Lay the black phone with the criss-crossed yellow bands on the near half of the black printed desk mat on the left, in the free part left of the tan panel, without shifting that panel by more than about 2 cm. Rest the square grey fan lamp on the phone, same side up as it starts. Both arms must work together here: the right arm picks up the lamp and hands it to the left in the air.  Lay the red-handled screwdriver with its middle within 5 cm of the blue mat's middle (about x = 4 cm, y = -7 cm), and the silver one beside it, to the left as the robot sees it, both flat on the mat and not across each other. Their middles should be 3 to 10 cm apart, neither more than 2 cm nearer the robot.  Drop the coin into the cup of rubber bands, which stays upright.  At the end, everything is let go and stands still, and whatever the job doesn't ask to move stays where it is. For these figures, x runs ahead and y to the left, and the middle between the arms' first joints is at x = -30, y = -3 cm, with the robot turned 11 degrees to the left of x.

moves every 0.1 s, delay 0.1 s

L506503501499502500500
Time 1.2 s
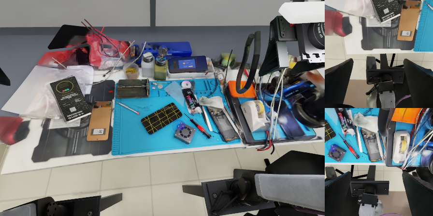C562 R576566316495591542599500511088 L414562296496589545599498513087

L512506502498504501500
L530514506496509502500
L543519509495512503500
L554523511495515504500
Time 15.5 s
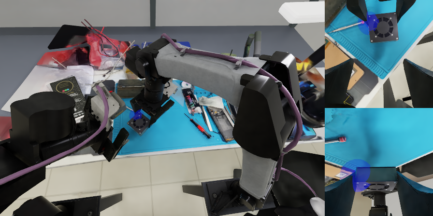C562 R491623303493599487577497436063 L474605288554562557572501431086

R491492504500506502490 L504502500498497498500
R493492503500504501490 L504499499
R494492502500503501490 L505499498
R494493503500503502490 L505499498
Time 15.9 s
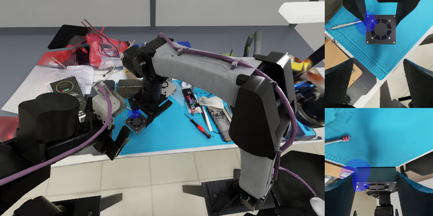C562 R490622303492599487574497433063 L474606289552562558575499433086

R494493502 L505499498
R495494502 L503500499
R497496501 L502500499
R499498500
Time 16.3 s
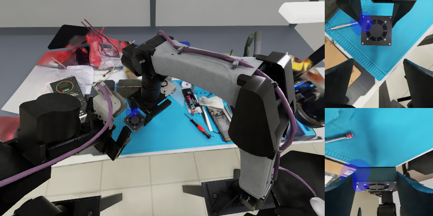C562 R488621304491599487573498431063 L475606289553562558575498434086

hold
hold
hold
L501502502
L503504505
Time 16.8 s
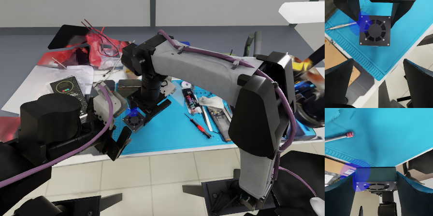C562 R488621304490599487572498431063 L475606289553562558575498433086

L506510511
L508516515
L509519516
L508519515
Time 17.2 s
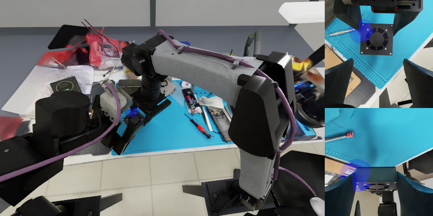C562 R488621304490599487572498431063 L478609293554561559575498433086

L509517513
L509515512
L507511508
L504508505
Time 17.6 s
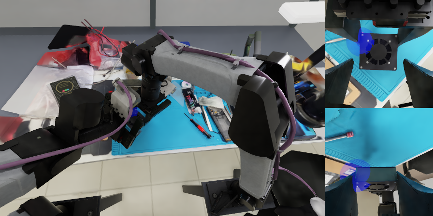C562 R488621304490599487572498431063 L482615298553561558574498433086

L502502503
hold
hold
hold
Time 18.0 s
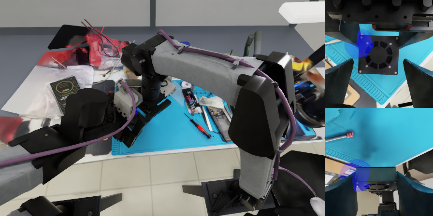C562 R488621304490599487572498431063 L482616299553562558575498433086

L501499501500500500460
L501499501500500500460
L501499501500501500460
L501499501500500500460
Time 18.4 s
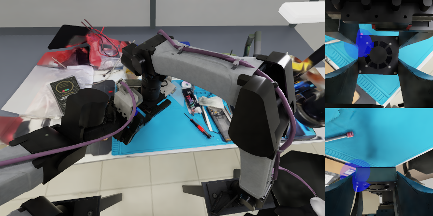C562 R488621304490599487572498431063 L482616299553562558575498433063

L501499501500500500460
L501499501501500500460
hold
hold
R500500500500500500514
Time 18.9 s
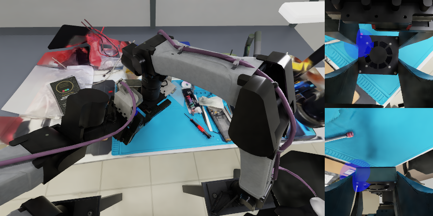C562 R488621304490599487572498431063 L482616299553562558575498433063

R500500500500500500514 L500498501
R500500500500500500512
L500497501
R503496504 L500497501
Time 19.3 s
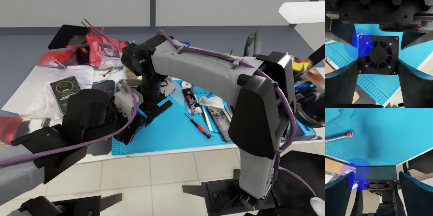C562 R488621304490599487572498431076 L482617299553563558575498434063

R506492507 L500497501
R513486513502496500500 L497497497
R521483518503492501500 L493497493
R533487517506481501500 L479498486
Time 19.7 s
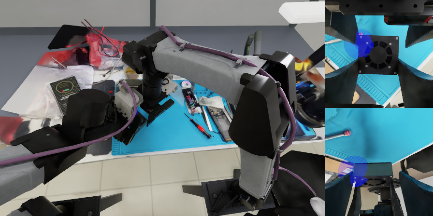C562 R490618304492599485573496432076 L482616299553562558575498433063

R542491512508471502500 L465503480
R551494503511461501500 L448507480
R557496499513454501500 L441506482
R558499498514450500500 L438505483499505500490
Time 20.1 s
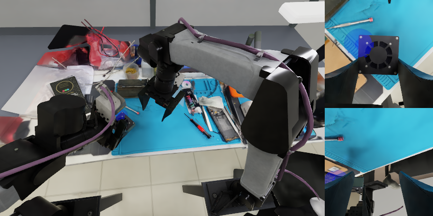C562 R502616307493599487588500452076 L469615294549562561578499438063

R560501498514448499500 L440505484500509499490
R561503499513448499500 L443504485502511498490
R562503499513447499500 L446500487505514497490
R561503499513447498500 L447493492508515497490
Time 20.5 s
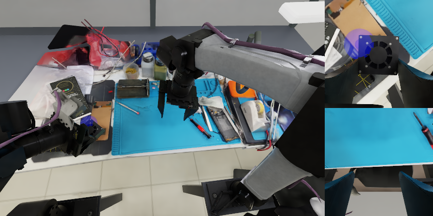C562 R519617305493600495600507498076 L443620288545568558582494444063

R560503498514446498500 L445485500514515498490
R555506499513451498500 L448488505517514500490
R550510500511455498500 L450492507518513502490
R536516501508466497500 L465499508516512502490
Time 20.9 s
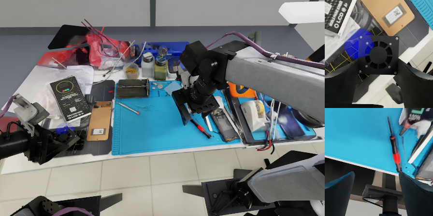C562 R536618303491600504589506545076 L423621284551567554580488441063

R524521501505475497500 L476504508514509502490
R514518501503485498500 L490503507512506501490
R510514500502491498500 L496501506509503499490
R507507501502495499500 L500497506507502498490
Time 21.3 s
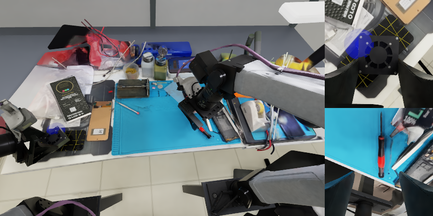C562 R542624303491599506576503565076 L415624284553565554574495433063

R506504501502498499500 L502497504505500496490
R505503501 L503496503505499496490
R505503501 L503496503504499496490
R505502501 L503496502504499495490
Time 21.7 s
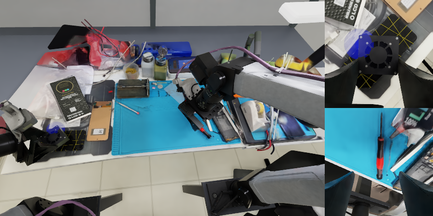C562 R543625303491599506574503567076 L415625285553565555573498432063

R505502501 L504496502504499495490
R504501501 L504496502503499495490
R503500501 L504498501502499496490
L502499500
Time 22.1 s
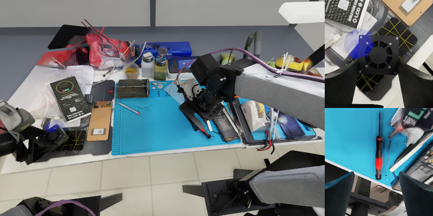C562 R544625303491599507574502567076 L415624286554562557574499432063

L502500499
L502501498
L501502498
L501502498
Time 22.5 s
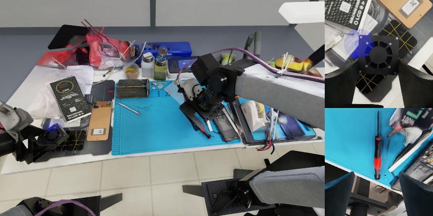C562 R544625304491599508574501567076 L415623286554560559574498433063

L501502498
L501501499
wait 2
R499502501500500500460 L500502499
R499505502500501500460 L500503499
R499512503499501500472 L500506499
R499518502498502499493 L499508499
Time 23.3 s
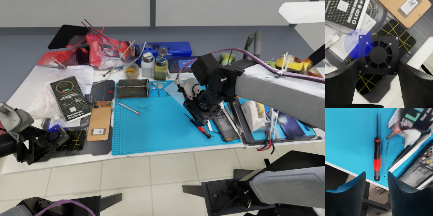C562 R543625305490599509574501567036 L416624286555560558574497433063

R500522500497502499500 L498510499
R501526497496502498500 L497511501
R502525496496502498500 L497510501
R502524496496502498500 L498509501
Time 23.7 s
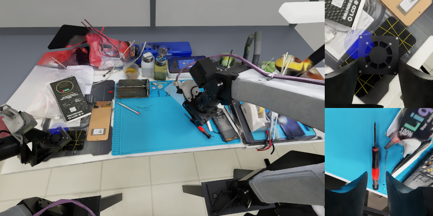C562 R543630306490599511575500567031 L416627285556560558574495433063

R501520496496502498500 L497506501
R501516496496502498500 L497504502
R501512496496502499500 L497502502
R501509496497502499500 L497501502
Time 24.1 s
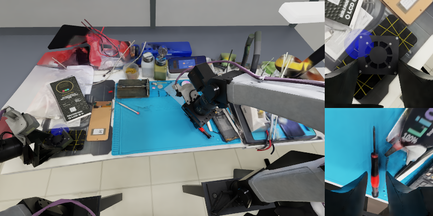C562 R543635306490599511575500566031 L416629285556560557574495433063

R501508496496502499500 L497501502
R501508496496501499500 L497501502
R500507497497501499500 L497501502
R500507497497501499500 L498501501
